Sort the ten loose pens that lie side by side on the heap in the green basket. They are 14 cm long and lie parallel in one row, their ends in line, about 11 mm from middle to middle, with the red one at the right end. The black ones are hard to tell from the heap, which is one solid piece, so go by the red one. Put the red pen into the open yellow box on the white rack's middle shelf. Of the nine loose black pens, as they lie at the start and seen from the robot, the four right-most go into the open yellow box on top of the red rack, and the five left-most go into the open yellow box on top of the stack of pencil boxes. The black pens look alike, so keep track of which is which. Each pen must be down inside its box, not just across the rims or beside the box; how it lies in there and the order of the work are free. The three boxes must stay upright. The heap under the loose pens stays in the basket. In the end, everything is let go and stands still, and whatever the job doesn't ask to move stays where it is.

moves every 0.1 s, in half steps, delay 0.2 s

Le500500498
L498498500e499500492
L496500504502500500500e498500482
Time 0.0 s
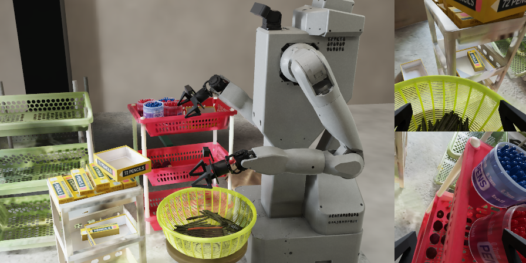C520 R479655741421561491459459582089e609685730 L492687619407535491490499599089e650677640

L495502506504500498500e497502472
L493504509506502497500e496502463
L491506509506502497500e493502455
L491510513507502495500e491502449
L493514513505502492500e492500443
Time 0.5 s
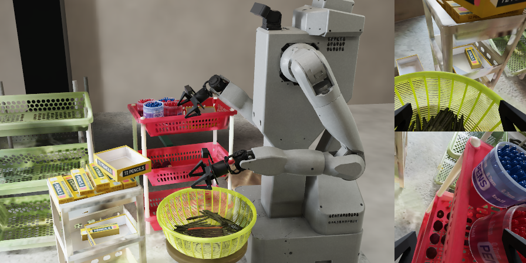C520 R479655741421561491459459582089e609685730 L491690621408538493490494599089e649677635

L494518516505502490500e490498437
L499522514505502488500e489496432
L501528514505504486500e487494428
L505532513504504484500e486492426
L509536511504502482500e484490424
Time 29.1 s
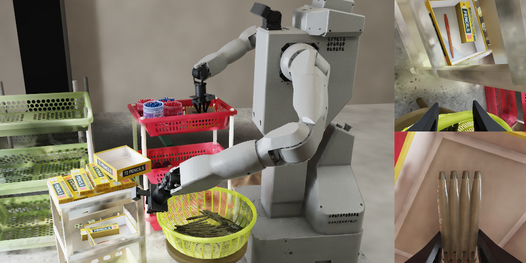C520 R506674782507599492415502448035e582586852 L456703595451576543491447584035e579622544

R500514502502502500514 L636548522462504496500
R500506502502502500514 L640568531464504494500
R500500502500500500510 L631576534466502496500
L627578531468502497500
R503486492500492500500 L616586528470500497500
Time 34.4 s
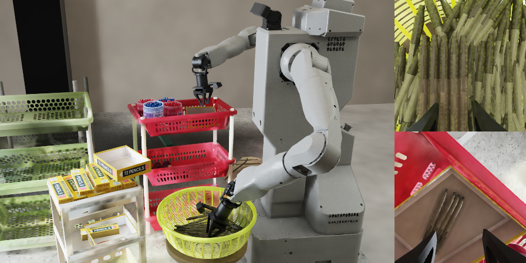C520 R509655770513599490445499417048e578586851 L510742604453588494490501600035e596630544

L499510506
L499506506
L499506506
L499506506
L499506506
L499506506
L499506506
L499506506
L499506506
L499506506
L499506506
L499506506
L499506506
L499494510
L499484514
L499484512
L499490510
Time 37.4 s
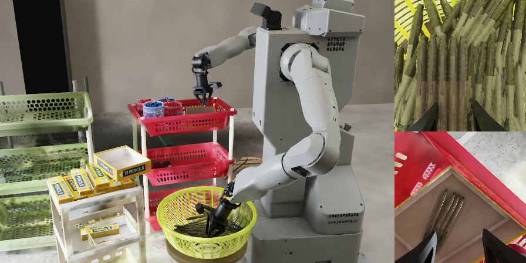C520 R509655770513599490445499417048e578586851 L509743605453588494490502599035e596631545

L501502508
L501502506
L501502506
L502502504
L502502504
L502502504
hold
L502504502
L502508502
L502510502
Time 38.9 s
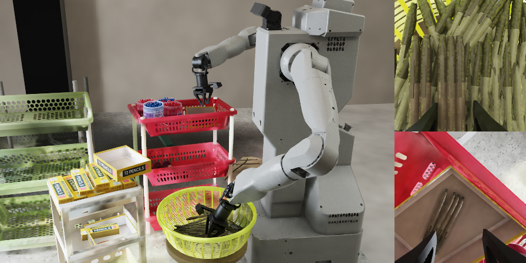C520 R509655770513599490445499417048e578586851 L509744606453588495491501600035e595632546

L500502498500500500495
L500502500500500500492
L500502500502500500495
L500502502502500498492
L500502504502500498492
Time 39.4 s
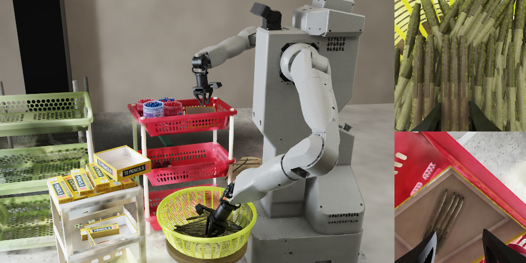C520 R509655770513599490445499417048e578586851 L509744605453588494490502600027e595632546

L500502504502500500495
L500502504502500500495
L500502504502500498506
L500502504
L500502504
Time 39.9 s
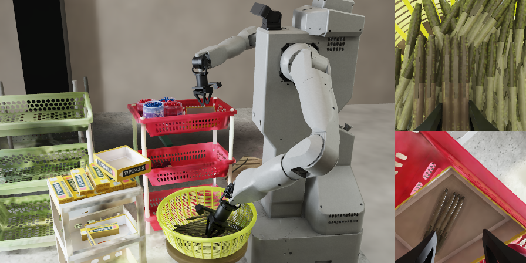C520 R509655770513599490445499417048e578586851 L509744605453588494490501600026e596632545

L500502504
L500502504
L499502506
L500502504
L500502504
L500496504
L500492504
L500484504
L500478502
L497466494
L495460487
L496472481
L490482481
L490490485
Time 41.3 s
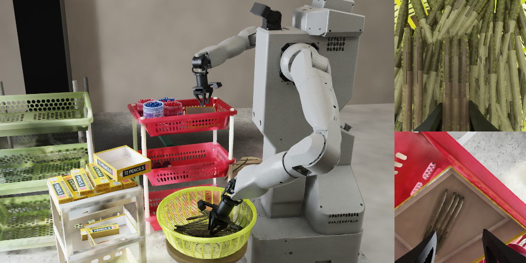C520 R509655770513599490445499417048e578586851 L512740609455589498492498600026e596630544

L491492487
L491492487
L491492487
L493494491
L494496495
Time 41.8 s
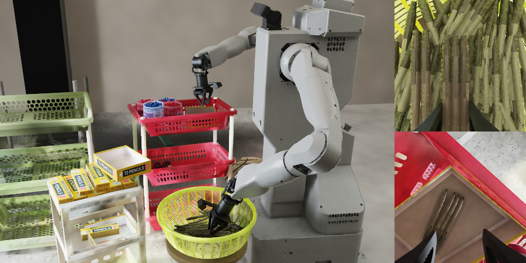C520 R509655770513599490445499417048e578586851 L511739608455589497491499600026e597629544

hold
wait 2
L496478500
L494456499
L474416497500504504500
L457390491499506506500
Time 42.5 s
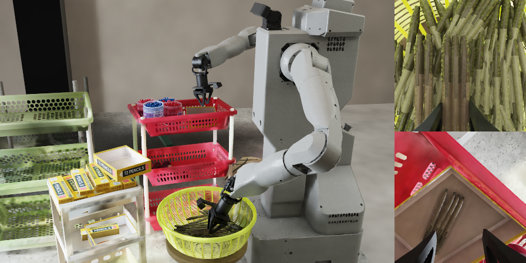C520 R509655770513599490445499417048e578586851 L511736608455589496491500600026e596627543

L437376489501506506500
L425372490501508508500
L418374496501508508500
L416378499501510508500
L413380505501510510500
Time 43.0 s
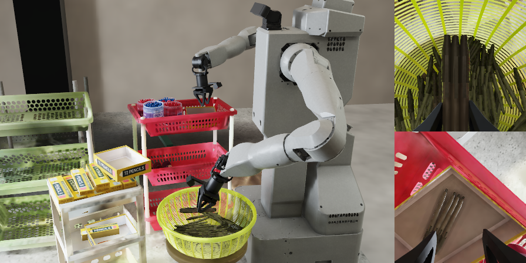C520 R509655770513599490445499417048e578586851 L496708606451587500497499600026e595617539

L411380505503510510500
L412382513505510511500
L408384515503510512500e465506508
L403390524503510512500e452518515
L404400536505512511500
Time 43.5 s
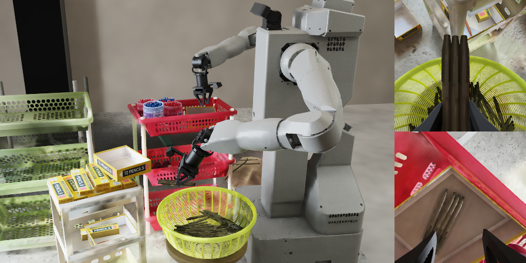C520 R509655770513599490445499417048e578586851 L474678607444583505505498600026e587613539

L406428553506514503500
L390422557506514505500
L374436569504514504500
L375458582502518500500
L389492581501516494500e377508564
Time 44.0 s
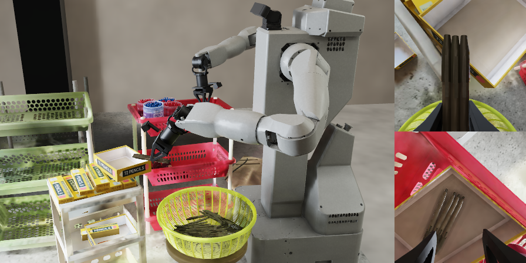C520 R509655770513599490445499417048e578586851 L450658616442580513516495599026e570618546

L397510580501516492500e381494562
L419516564499512494500e406484549
L431502545498508500500e426478539
L460488522
L487488509
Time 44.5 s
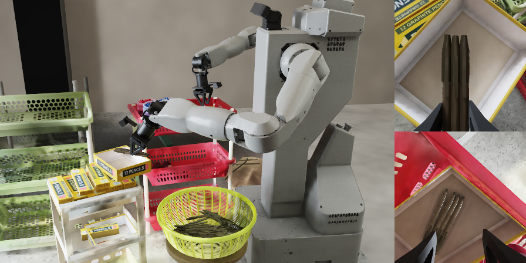C520 R509655770513599490445499417048e578586851 L431663631449584519525494597026e550619556

L497496494
L499504494
L498504496
L500504498
hold
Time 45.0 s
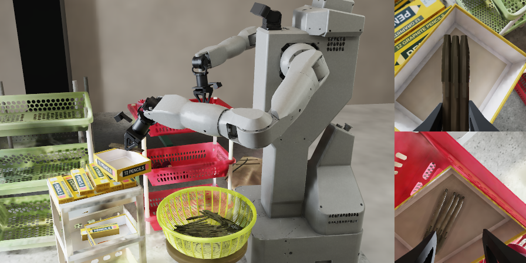C520 R509655770513599490445499417048e578586851 L429659633447583520527494596026e546618558

hold
hold
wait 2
L496494502502502504500
L492490501503504508500
L488496503503508508500e497474490
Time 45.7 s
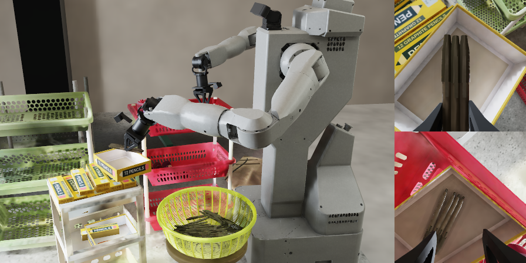C520 R509655770513599490445499417048e578586851 L429659632446582520527494596026e546617558

L483504506503510508500e493468491
L479518508500510504500
L467516505498506502500
L469542511495506493500
L477566526493510487500e452492535
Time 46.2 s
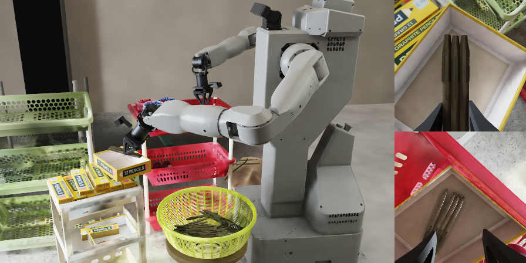C520 R509655770513599490445499417048e578586851 L425664632444579524533495594026e544615558

L487566527493508485500e455486531
L486546519495504487500
L481512512499502494500
L483506508498502496500
L493508505498502496514e481470506
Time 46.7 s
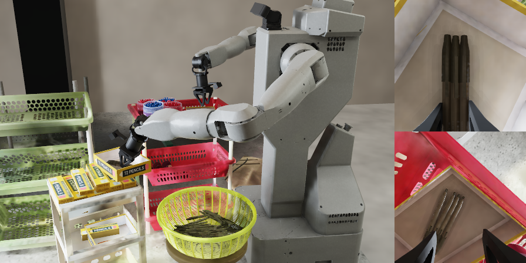C520 R509655770513599490445499417048e578586851 L422678637454586523537495593026e537614564

L498502504500500498513e484466500
L496486504500500500509
L492484499
L500476500
L504462500
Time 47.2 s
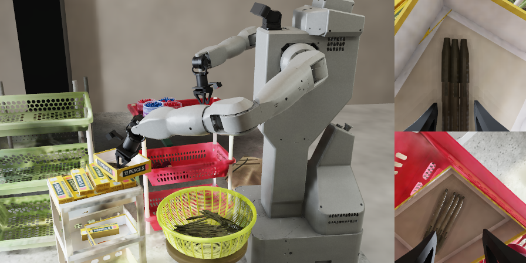C520 R509655770513599490445499417048e578586851 L421679636455587522538496593037e535609564

L525438489504498502500
L537414472503494506500e542454448
L568422443505490507500e574452425
L586436425505488509500
L609472417505486507500e621480416
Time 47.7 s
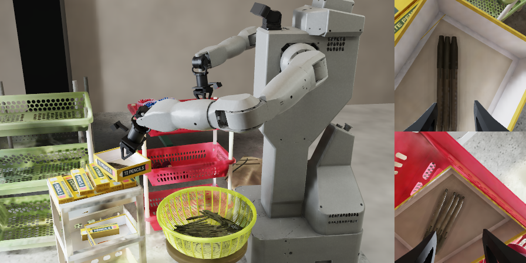C520 R509655770513599490445499417048e578586851 L428665634453585523536495593037e542605557

L631502417504486502500e637488420
L639532422504484502500e638498430
L643552424504482500500e641502438
L640580432500482496500e628508453
L635602438499482494500e612514465
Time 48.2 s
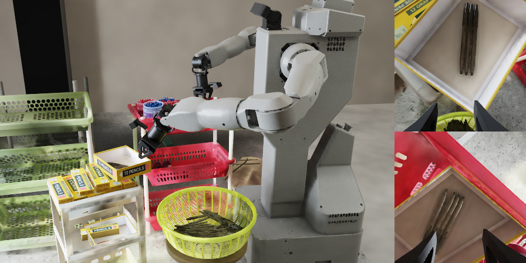C520 R509655770513599490445499417048e578586851 L450664619447582521527493596037e564601543

L617612454497484492500
L602614464497484490500
L591608479497486492500
L588604483497488492500
L589604479497488492500e542528500
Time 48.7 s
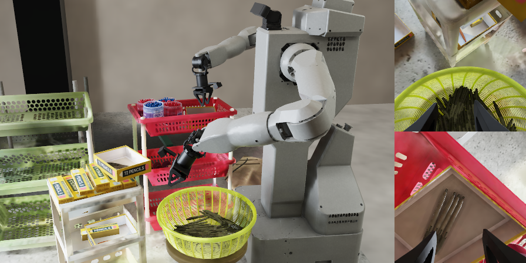C520 R509655770513599490445499417048e578586851 L476689607448585511512495599037e583604537

L593606477497486492500e544532501
L601614472495484493500e548532501
L618632470495482493500e548534503
L628648469495482491500e544538507
L630656469495482489500e537544510
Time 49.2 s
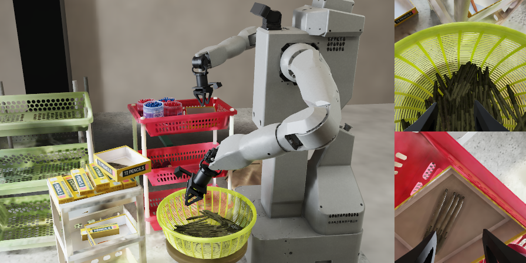C520 R509655770513599490445499417048e578586851 L491707603449586504503497600037e590610537

L607646473495484491500e527548513
L586634481497488494500e516552516
L557606496498494496500e506548517
L529572507
L507530507
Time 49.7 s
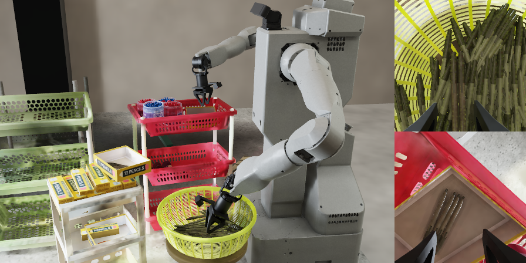C520 R509655770513599490445499417048e578586851 L512736596454589495492501600037e595617539

L491504507
L494498503
L498498504
L498498502
L496498502
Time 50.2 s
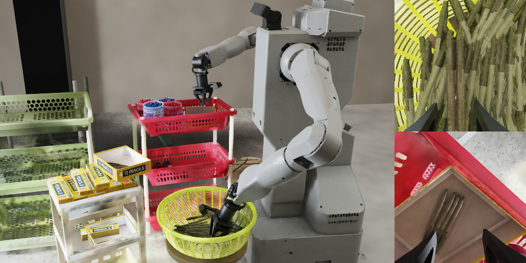C520 R509655770513599490445499417048e578586851 L513740598454589496493501600037e595621541

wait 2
L496508504
L493518505
L496524504
L499528508
L501524506
L504522502
L506516501
L506512501
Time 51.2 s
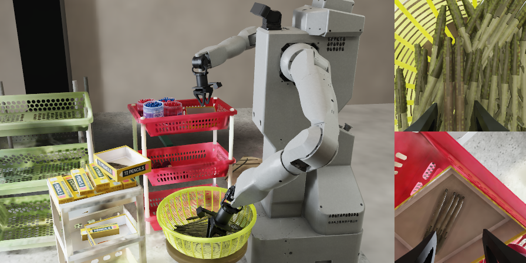C520 R509655770513599490445499417048e578586851 L510744598453588496492501600037e593624542

L506508503500500498496
L506508503
L506508503e508508503
L506506505e508508503
L514510505
